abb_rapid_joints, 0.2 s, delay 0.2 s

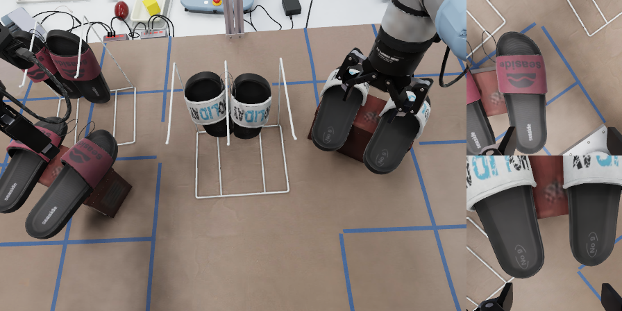R joints 87 -85 90 -87 -89 37, 494 -260 287, -16 4 -99, -65 -76 7, 89. L joints -74 -81 -95 -101 86 51, 418 333 359, -9 -10 -99, -56 -81 13, 89. Camera 175 -19 797, 42 4 -91, -3 -100 -6
T_ROB_R: MoveAbsJ [87.0,-84.9,90.2,-86.8,-88.8,36.6], vmax, fine, tool0;
T_ROB_R: g_MoveTo 89.4;
T_ROB_L: MoveAbsJ [-74.2,-80.6,-94.7,-101.2,86.1,50.5], vmax, fine, tool0;
T_ROB_L: g_MoveTo 88.8;

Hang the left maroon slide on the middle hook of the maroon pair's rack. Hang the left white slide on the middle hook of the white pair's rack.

T_ROB_R: MoveAbsJ [86.3,-82.4,88.2,-87.4,-88.0,45.8], vmax, fine, tool0;
T_ROB_L: MoveAbsJ [-70.7,-83.1,-94.6,-100.2,85.5,63.5], vmax, fine, tool0;
